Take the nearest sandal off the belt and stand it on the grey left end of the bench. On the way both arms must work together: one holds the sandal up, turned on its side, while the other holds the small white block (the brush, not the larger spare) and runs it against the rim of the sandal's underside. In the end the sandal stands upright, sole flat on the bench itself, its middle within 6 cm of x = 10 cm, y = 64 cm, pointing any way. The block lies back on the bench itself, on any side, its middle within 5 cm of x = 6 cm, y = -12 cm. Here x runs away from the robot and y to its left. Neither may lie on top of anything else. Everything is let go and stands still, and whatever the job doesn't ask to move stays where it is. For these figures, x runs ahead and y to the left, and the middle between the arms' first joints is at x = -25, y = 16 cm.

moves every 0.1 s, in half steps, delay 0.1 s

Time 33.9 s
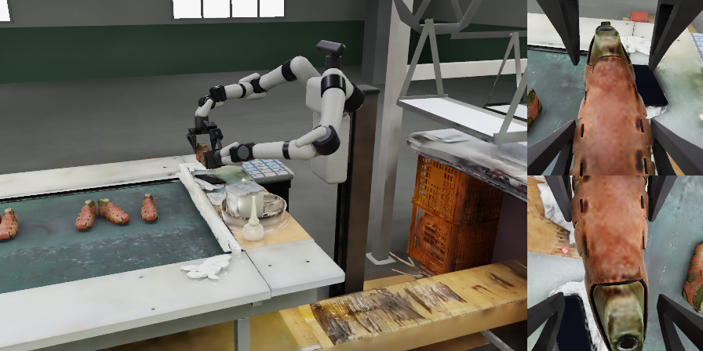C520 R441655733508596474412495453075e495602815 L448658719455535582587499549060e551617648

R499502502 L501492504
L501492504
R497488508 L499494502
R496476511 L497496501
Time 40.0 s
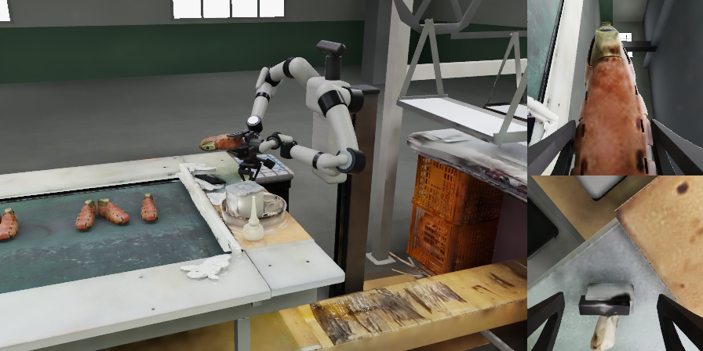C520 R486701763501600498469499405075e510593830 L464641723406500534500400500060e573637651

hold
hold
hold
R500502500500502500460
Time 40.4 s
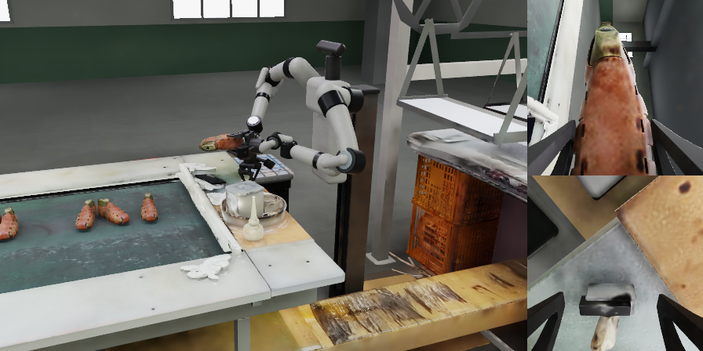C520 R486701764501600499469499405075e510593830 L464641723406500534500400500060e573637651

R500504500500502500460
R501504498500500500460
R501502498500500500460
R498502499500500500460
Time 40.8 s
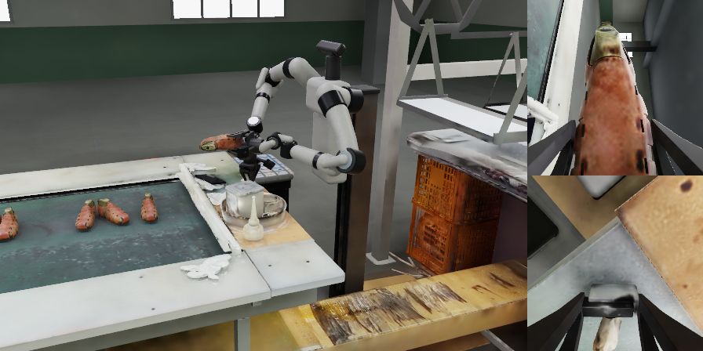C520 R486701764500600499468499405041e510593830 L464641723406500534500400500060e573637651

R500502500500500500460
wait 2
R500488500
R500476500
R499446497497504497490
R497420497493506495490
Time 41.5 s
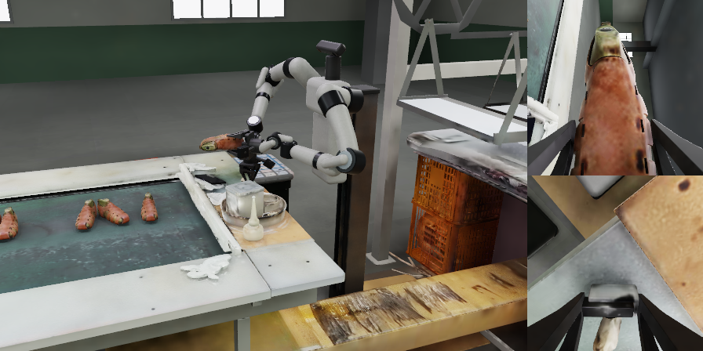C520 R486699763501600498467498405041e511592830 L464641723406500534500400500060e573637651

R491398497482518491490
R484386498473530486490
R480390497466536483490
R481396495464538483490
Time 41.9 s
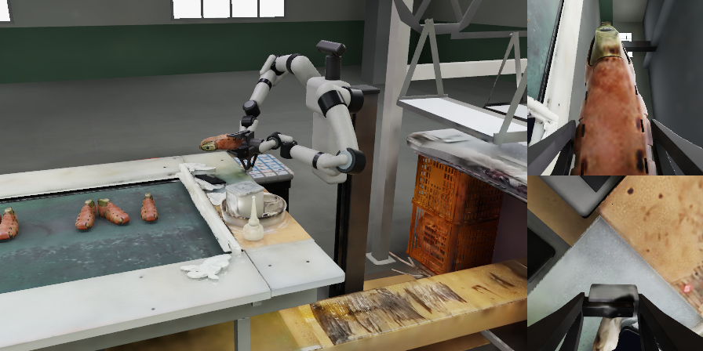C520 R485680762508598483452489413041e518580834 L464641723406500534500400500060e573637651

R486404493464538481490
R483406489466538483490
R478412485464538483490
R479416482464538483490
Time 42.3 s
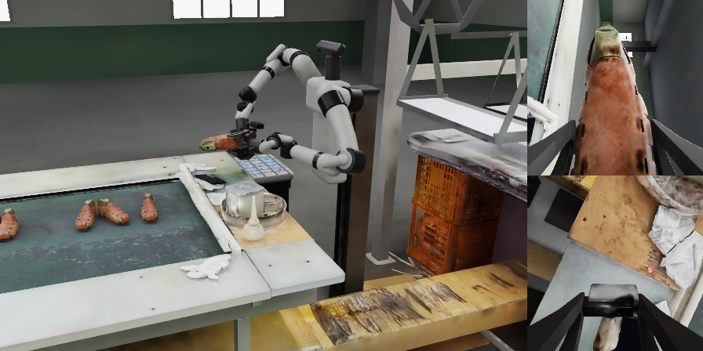C520 R482662759513588455428478434041e527570836 L464641723406500534500400500060e573637651

R477424477464538483490
R477426470463536484490
R476432466463536484490
R478436462463538484490
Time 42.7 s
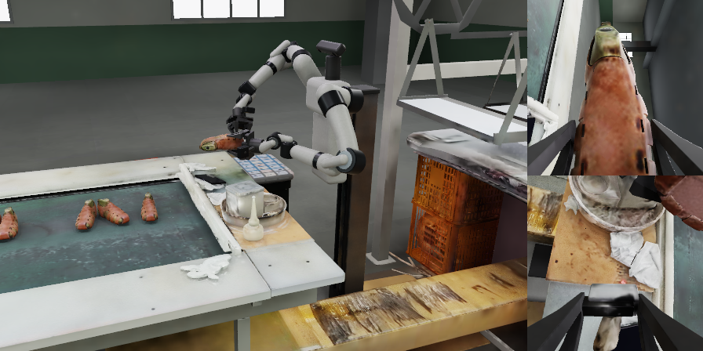C520 R477648754508572432410476464041e531567836 L464641723406500534500400500060e573637651

R477444458464536483490
R482450457464536481490
R485456460468532484490
R490462462471526485490
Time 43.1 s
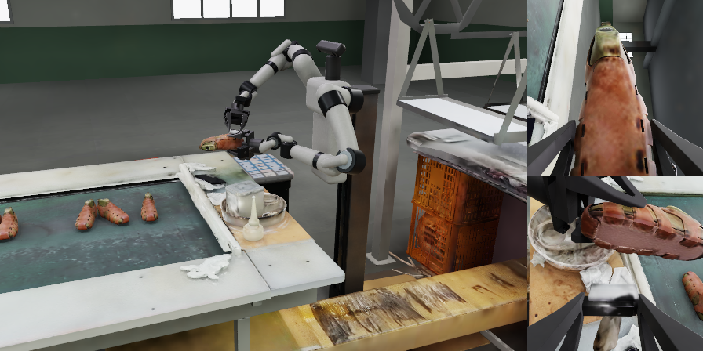C520 R471637747494553416402481495041e533566836 L464641723406500534500400500060e573637651

R490468469476520489490
R496472471482516491490
R499476478486510493490
R502482484489506496490
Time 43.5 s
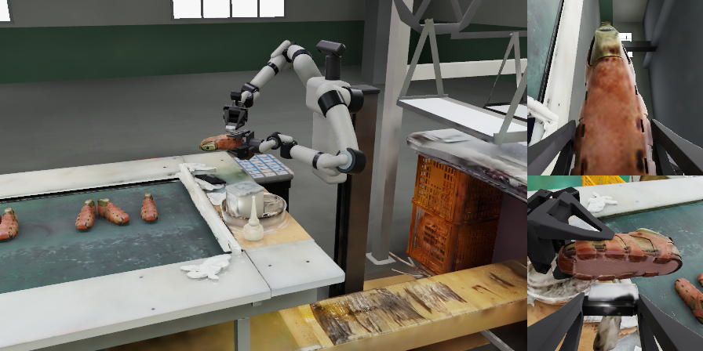C520 R468632742484542411401489512041e532567836 L464641723406500534500400500060e573637651

R502488490494504498490
R503490491
R505490491
R504492495
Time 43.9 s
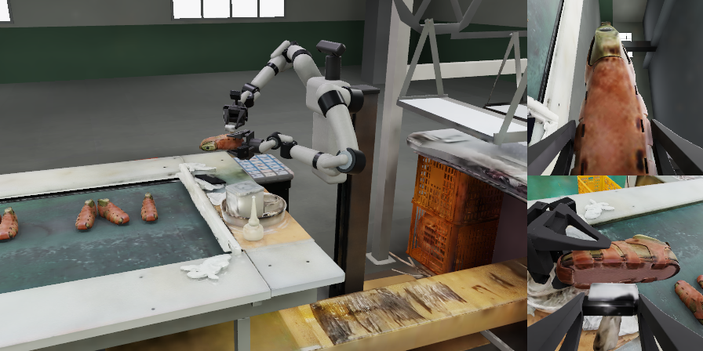C520 R467631741482540410402491515041e532567836 L464641723406500534500400500060e573637651

R504492495
R504492495
R504494495
R503498499
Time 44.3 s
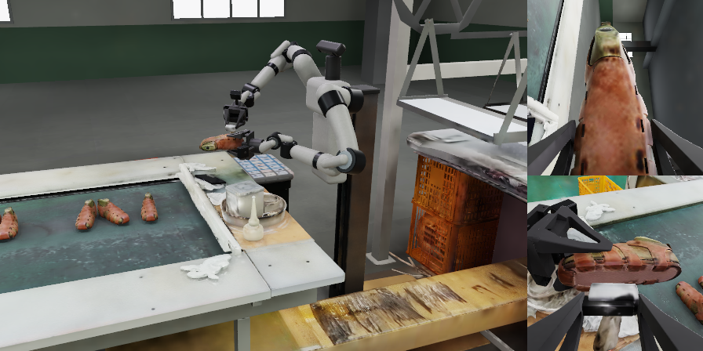C520 R468630740483539410402491515041e532567836 L464641723406500534500400500060e573637651

hold
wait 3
R502502488
R504506476
R507514464499502502490
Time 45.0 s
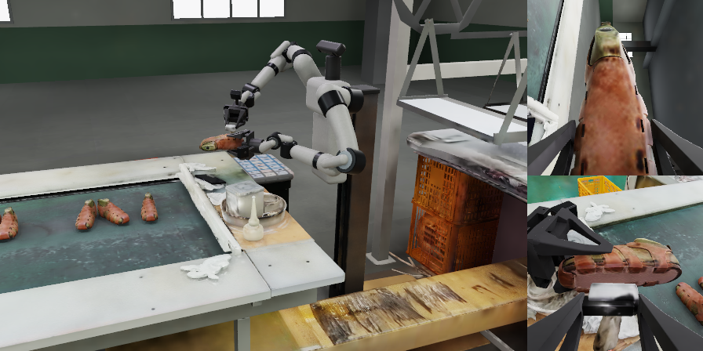C520 R468630739482539409402491515041e531567836 L465641723406500534500400500060e573637651

R509520458
R502518467
R491514478
R478508490
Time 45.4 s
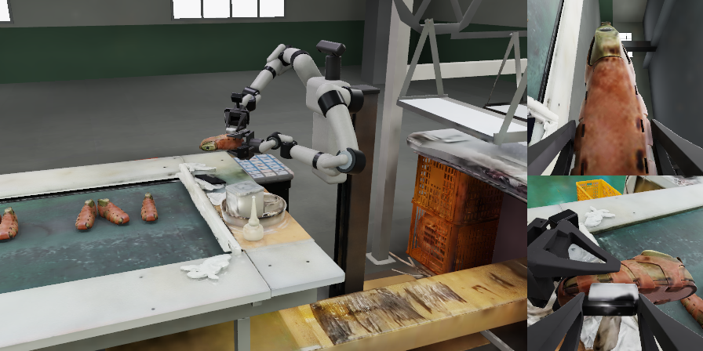C520 R469632732482537409402491516041e526571835 L464642723406500534500400500060e573637651

R467504497 L499496504
R463504502 L500494506
R465506502 L500494506
R467506498 L501496504
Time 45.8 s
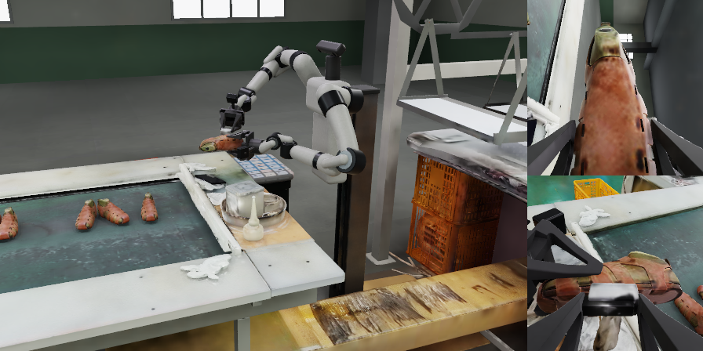C520 R463632731481538409402490517041e522573835 L464642723406500533500400500060e573637651

R467508497 L501496503
R467510497 L501496503
R469510497 L499496502
R470512495
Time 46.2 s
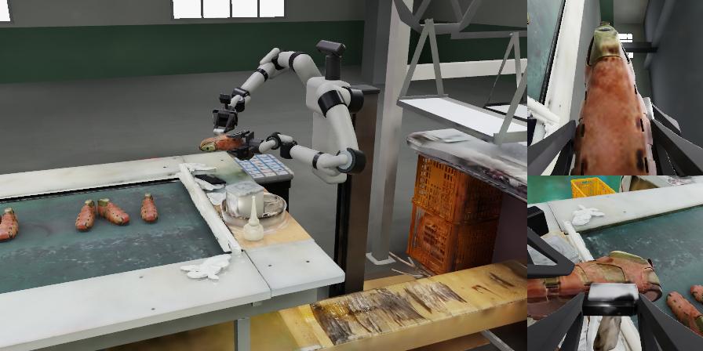C520 R456632731480538409402489517041e519575833 L464642723406500533500400500060e573637651

R470514493
R469514493
R470514493
R470514495
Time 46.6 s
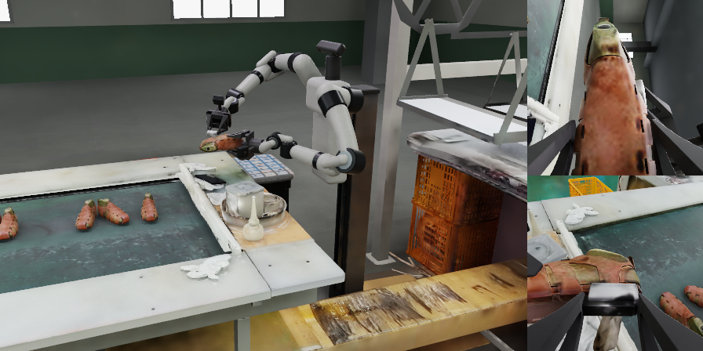C520 R449634730480538410402489517041e515578832 L464642723406500534500400500060e573637651

R470514495
R474514497
R480512497
R490510498
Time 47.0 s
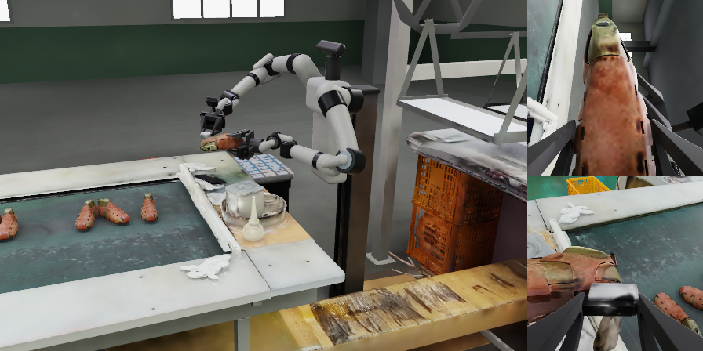C520 R443635730480538409402489517041e511581830 L464641723406499534501400500060e573637651

R498508499
R500506500
R500506500
R500506500
R500506500
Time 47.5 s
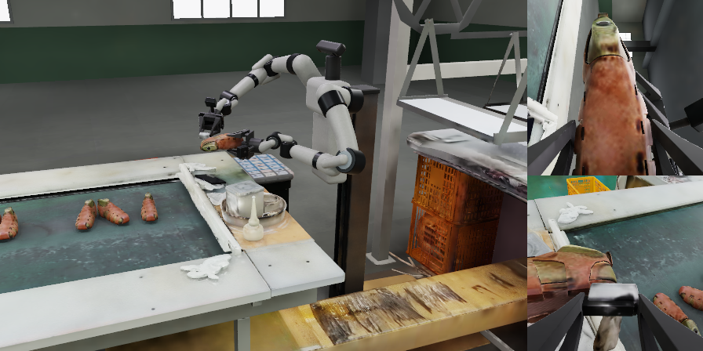C520 R442636730481538409402489517041e511582830 L464641723406499534501400500060e573637651

R502506501
R502504501
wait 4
R502496511
R502492524
R533484527498498499490
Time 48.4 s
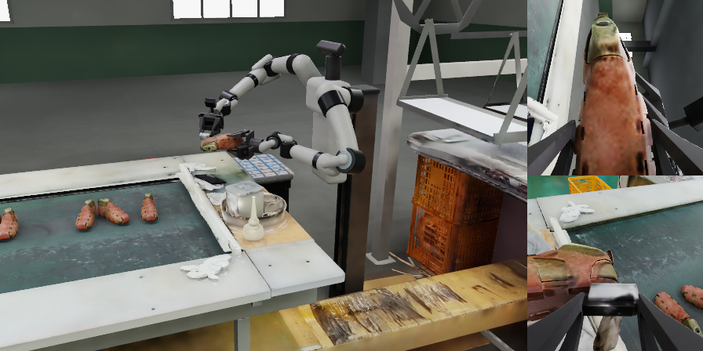C520 R443636731482539410402490516041e511582830 L464641723406499534501400500060e573637651

R565478521497494501490
R591478514498490499490
R590472516499490502490
R576476507499490502490
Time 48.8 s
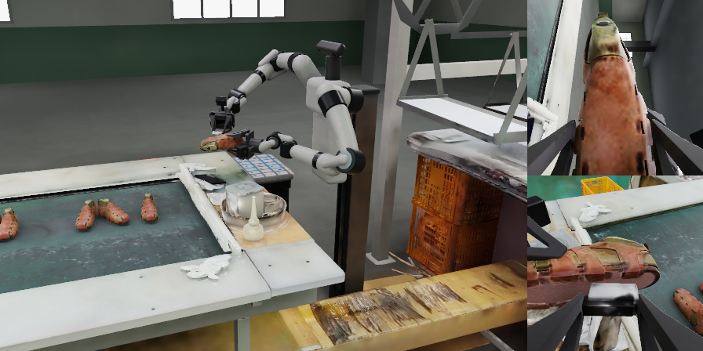C520 R457635734488539409401494511041e519576834 L464641723406499534501400500060e573637651

R560484499499492502490
R526490486
R501496479
R478498485
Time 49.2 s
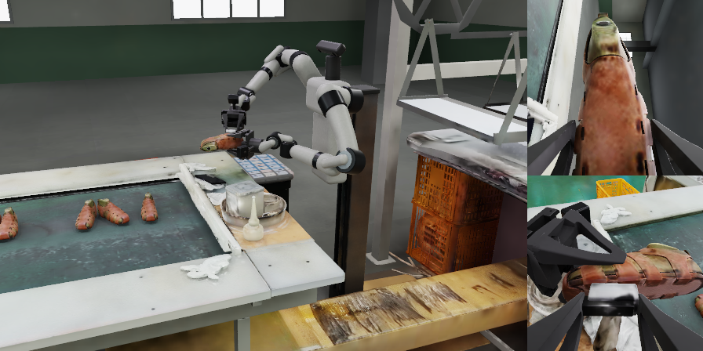C520 R468633733494538408400496505041e524572835 L464641723406499534501400500060e573637651

R465496490
R458492493498504506490 L504498508
R462494493 L504496508
R462496493 L502496505
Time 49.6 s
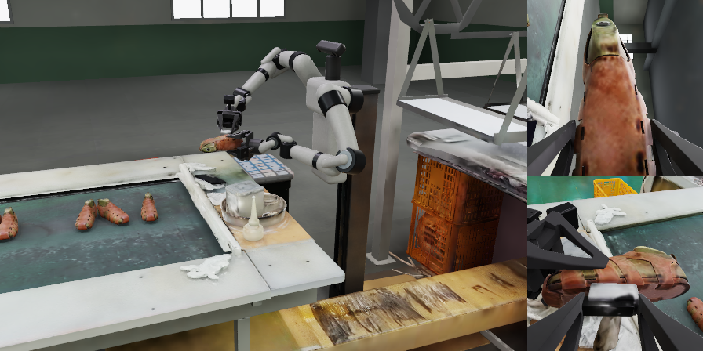C520 R463633731492539408400493505041e520575834 L464642722406500533500400500060e573637651

R462496493 L502496505
R465498491 L501496504
R465502490 L501496503
R465504490 L501496503
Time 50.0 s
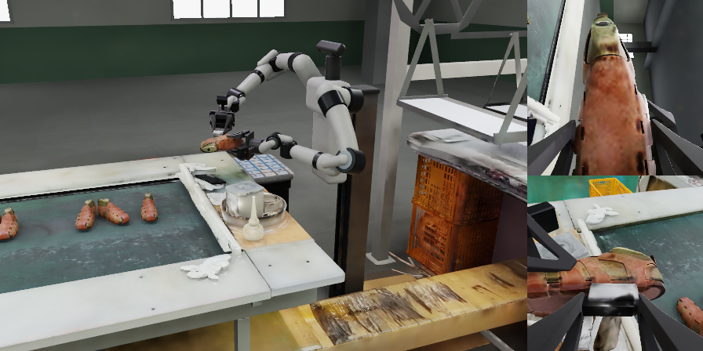C520 R455634731491539408401492506042e516578832 L464642723406500533500400500060e573637651

R467504490
R467504490
R467504490
R467504490
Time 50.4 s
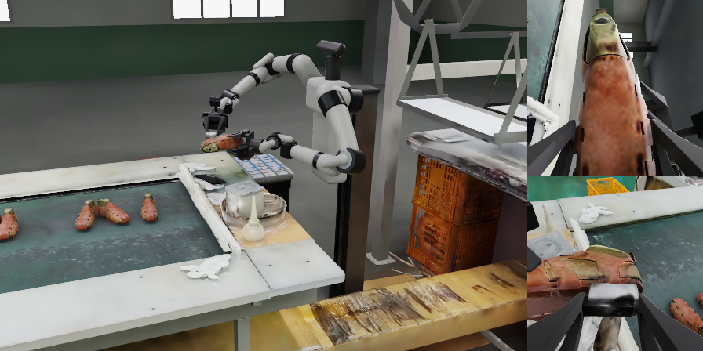C520 R448635729491538408401492506042e512581830 L464641723406500534500400500060e573637651

R467506490
R469498510
R471492528
R478486532 L498504495
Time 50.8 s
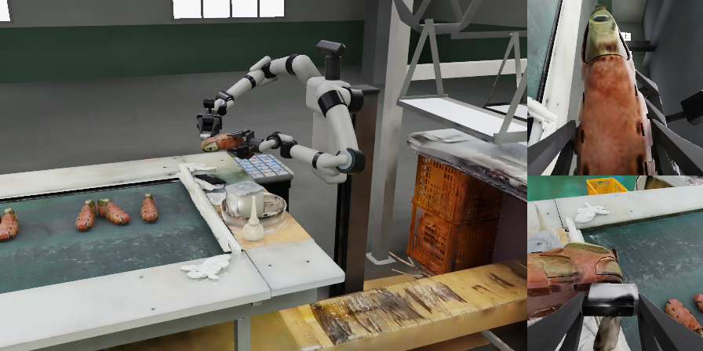C520 R443637729493539408400493505042e509584829 L465641724406499534501400499060e573637651

R483484530 L498506495
R492486516 L499508496
R491488507 L499508496
R492490504 L499506496
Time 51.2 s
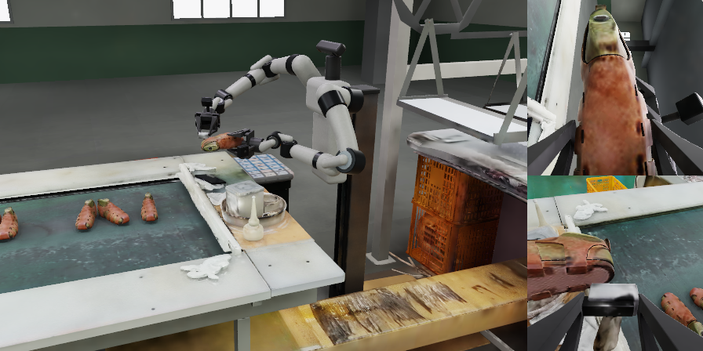C520 R441636733492539408400494505042e509583829 L465640724406499534501400499060e573637651

R493490502 L499506496
R495490502 L499504497
R495488502 L499504497
R495492502
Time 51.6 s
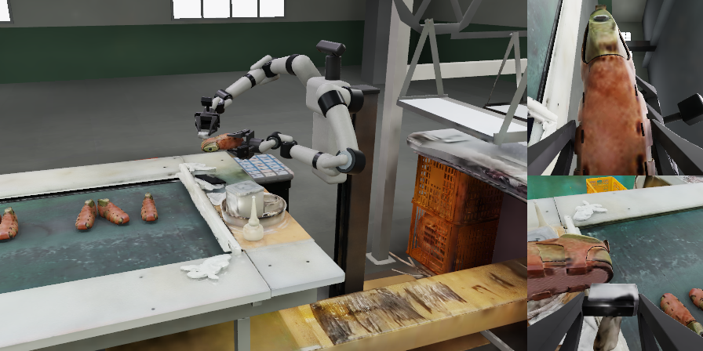C520 R441636733492538408400493506042e510583829 L464641724406499534501400500060e573637651

R497494501
R497496501
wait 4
R503502503504498499490
R505506508506496500490
R510512514512494502490 L511500483492500497490
R512516519514494503490 L519502464484500496490e511432459
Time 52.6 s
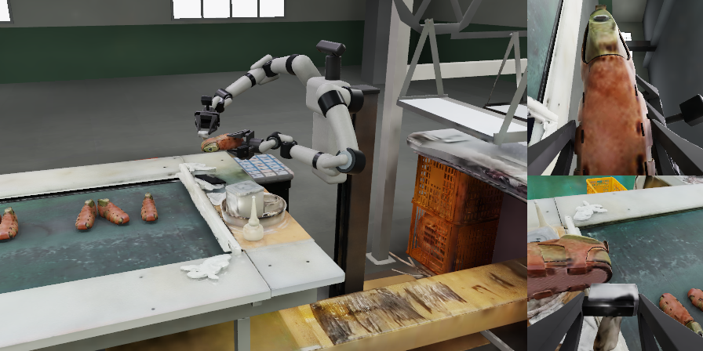C520 R441635734493539408400492505042e510582830 L465641723406500534500400500060e574635650

R518520526518492502490 L528498446480500497490e519402447
R525526530525490503490 L530490436477500500490
R532530535528486504490 L541490411467500498490
R534530540530484507490 L554496392459502496490
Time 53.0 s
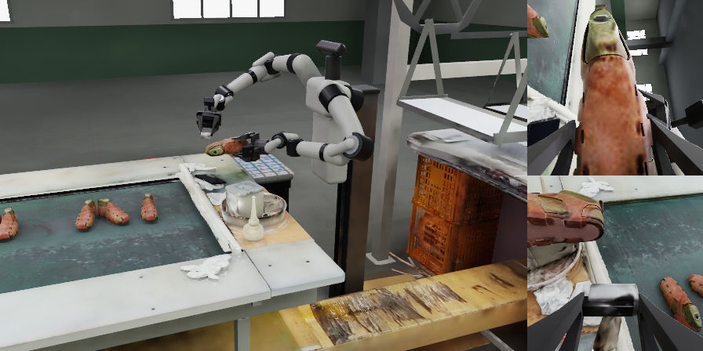C520 R443639740496551414401489498042e512580831 L471642713406509534496401515060e579618642

R533534548534484506490 L560496375453500496490e567304486
R537536550537484505490 L564496372451500495490
R537534550536484507490 L562492370451500495490
R537534550536484507490 L559490366451500495490
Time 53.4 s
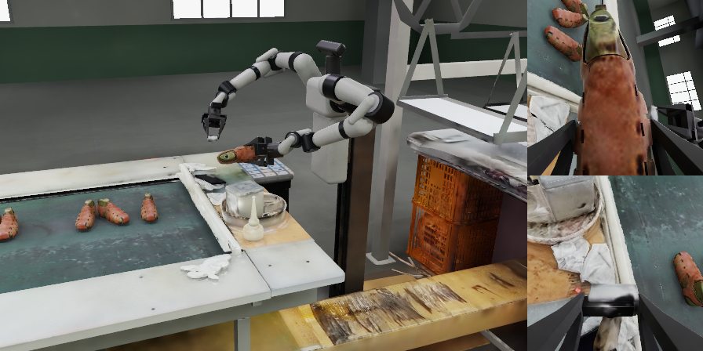C520 R450645749502569427402485484042e516575832 L484644690408524530491411544060e591586640

R537540550536484507490 L564494377451502493490
R538542548534484506490 L566498373451502493490
R540548547534486506490 L567500369451500493490
R538552548536486507490 L567500369451500493490e552460551
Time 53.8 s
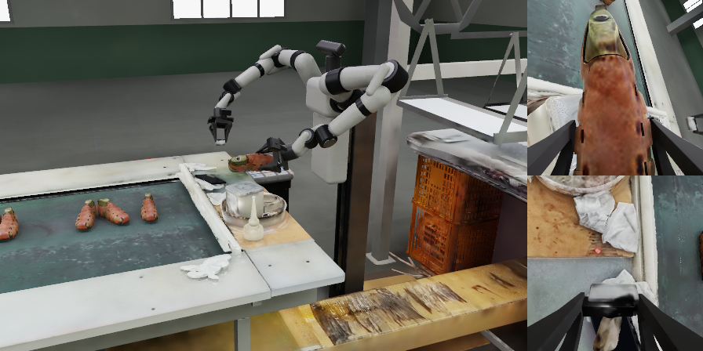C520 R457653759504584446406485470042e520572833 L496643665410536522489430571060e602565650

R541560545536484507490 L567500373451502493490e548478543
R542566543534484506490 L556488376451502495490
R544572537532486505490 L548476379451504499490
R541574534530486505490 L562492371453502496490
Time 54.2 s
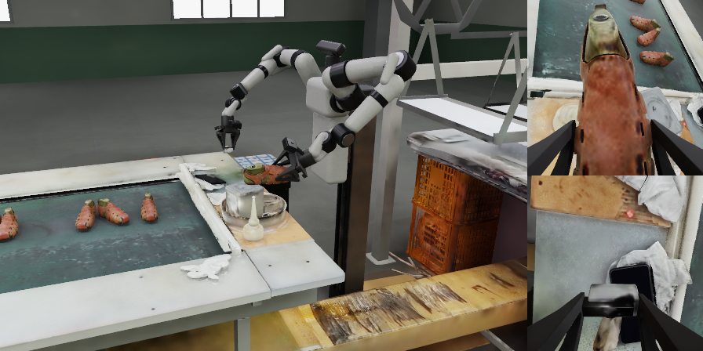C520 R464664768504595468411489456042e522572834 L510645641412547509487457589060e609559657

R542576530528486504490 L568510365453498494490
R541574528528486506490 L562522376456500492490
R535570521523488506490 L553558396462502493490
R530566517519490505490 L543588411470502495490
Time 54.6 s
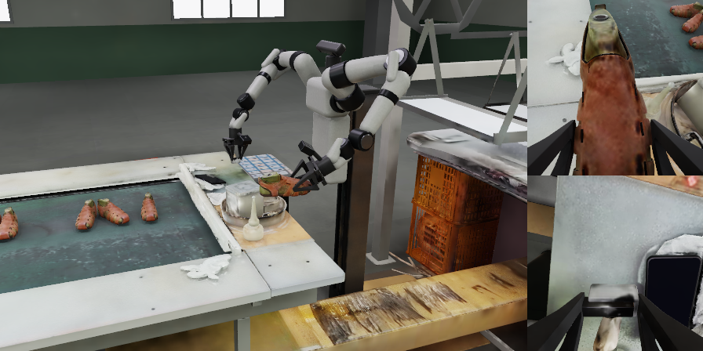C520 R472679776502599489415496447042e520576833 L523647615415552493485489598060e609559657

R522560510514492503490 L525622449484502496490
R515556505510494502490 L514638473492502497490
R506550500506498502490 L506638489
R504548501 L506630496
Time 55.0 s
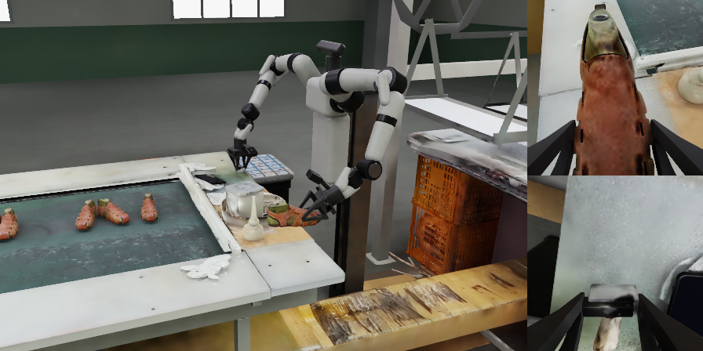C520 R476690778501600498418499443042e516581832 L529670603416553488486501599060e599573646

R503540499 L499606496
R503536499 L495588492
R500528500e493526502 L496570494
R500524500e495524502 L500556494
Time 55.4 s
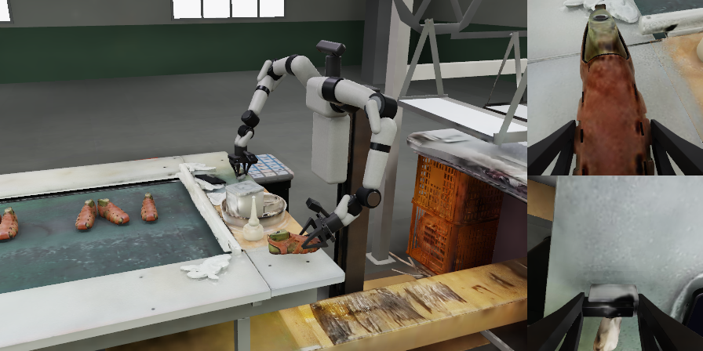C520 R476698778501600498418500443042e513586831 L529691603416553490488500599060e592590640

R502520501 L500536494
R506516502 L498524493
R500508500 L496508492
R498504499 L501502492
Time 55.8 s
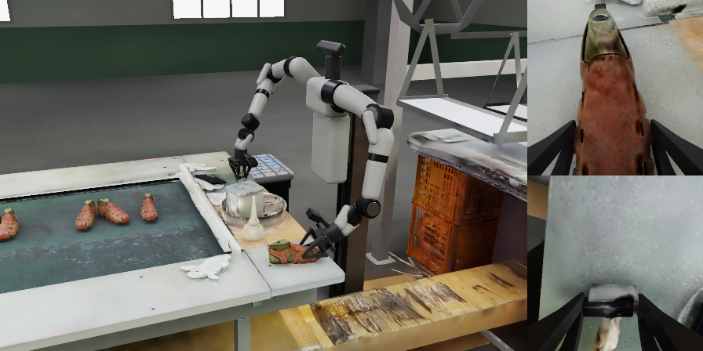C520 R476701778501600498418500443042e513589832 L529698603416553489488500599060e590597639

L500500494
L502500494
L502500494
L500500494
L499500496
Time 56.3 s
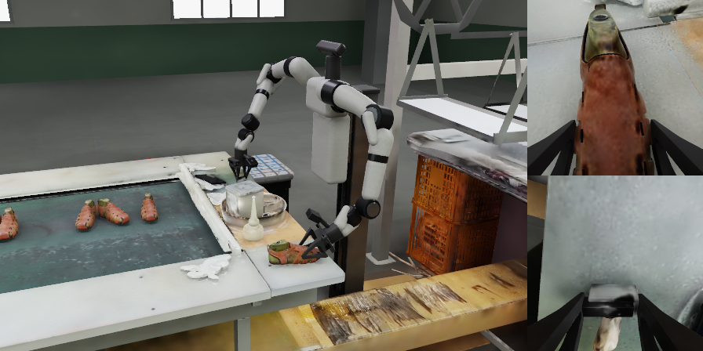C520 R476701778501600498418500443042e512590831 L529698603416553489487501599060e590598639

hold
hold
hold
R502502501500500500527 L501500498500498500531
R502502501500500500527 L501500498500498500531
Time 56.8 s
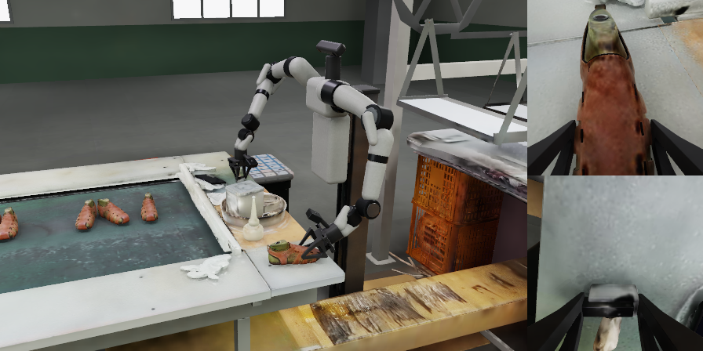C520 R476701778500600498418499443042e512590831 L529698602416552488487501599061e590598639

R502500501500500500524 L500500500500500500527
R500500500500500500506 L502502505501500498508
L502502505
L503502503
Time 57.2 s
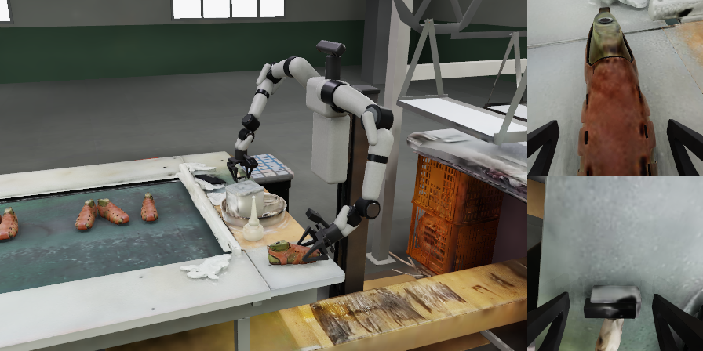C520 R476701778500600498418499443067e512590831 L529698601416552487486501599089e590598639

hold
L501502504
L499502504
hold
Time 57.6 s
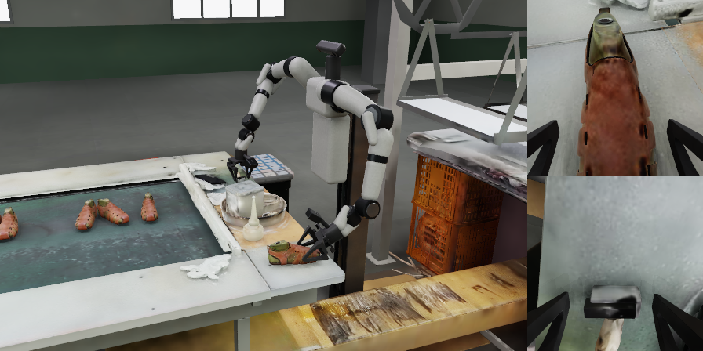C520 R476701778500600498418499443067e512590831 L529698602416552487486501599089e590598639

hold
R500488500 L508488501
R500476500 L514476503
R502454501 L532452501
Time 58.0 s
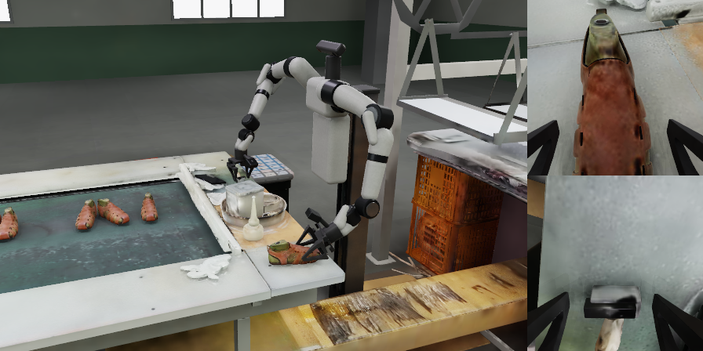C520 R476701778500600498418499443067e513589832 L529697603416552488486500599089e591596639

R502434501 L541432498
R504432501 L542426496
R506442502 L536432494
R508460501 L525452496
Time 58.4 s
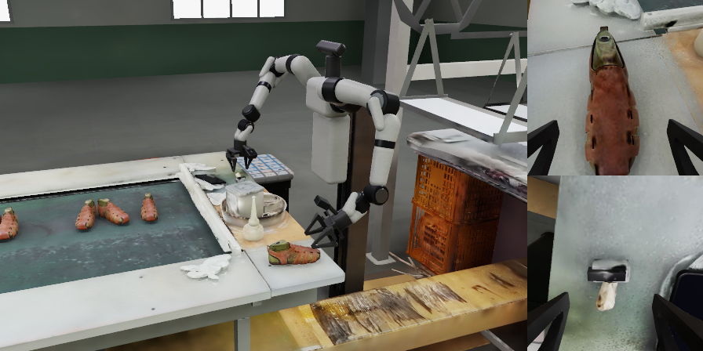C520 R475689778498600499418498443067e517582833 L536686604416553488486501599089e595586641

R509472499 L518468498
R509486499 L509482499
R508494496 L504492501
R510498497 L501496498
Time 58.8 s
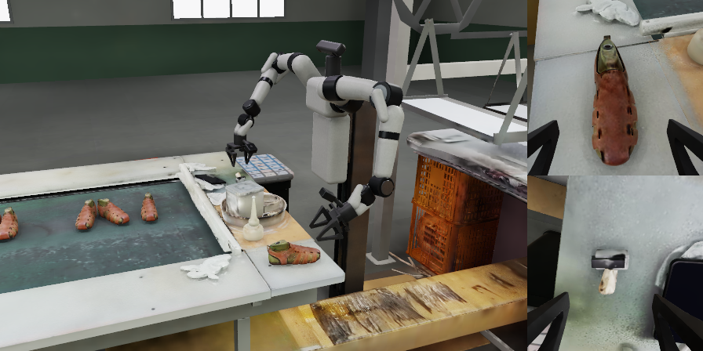C520 R475685778498600499418498443067e519579834 L539681603416553487486501599089e597580643

R508498496
R508498496
R508498496
R505498498
hold
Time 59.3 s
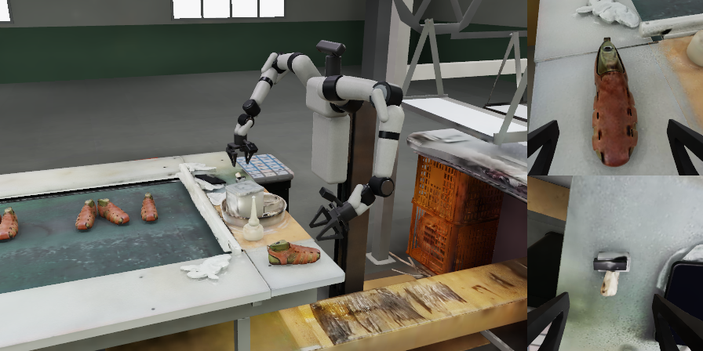C520 R475684778499600499418499443067e519579834 L539681603416553488486501599089e597580643

hold
hold
hold
hold
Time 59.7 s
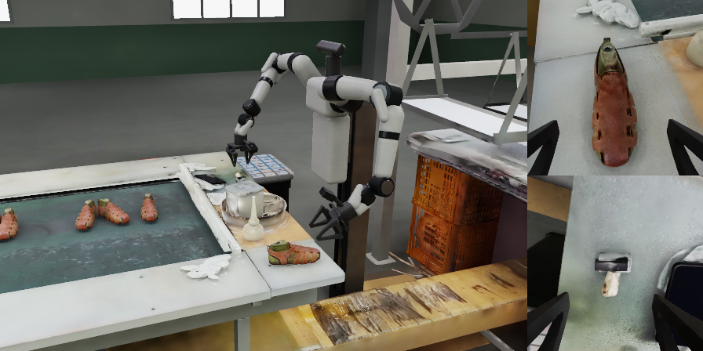C520 R476684778500600499418499443067e519579834 L539681603416552488486501599089e597580643

hold
hold
hold
hold
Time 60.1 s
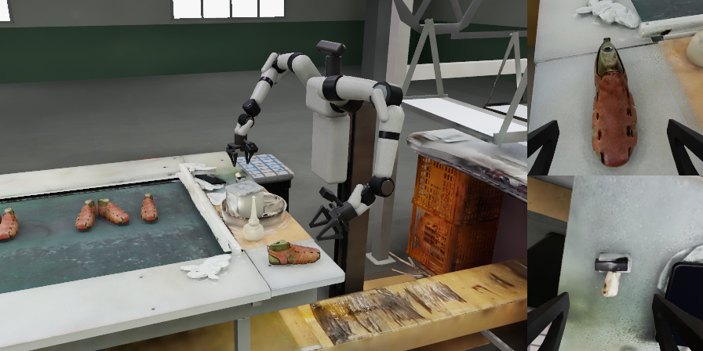C520 R476684778500600499418499443067e519579834 L539681603416552488486501599089e597580643

hold
hold
hold
hold
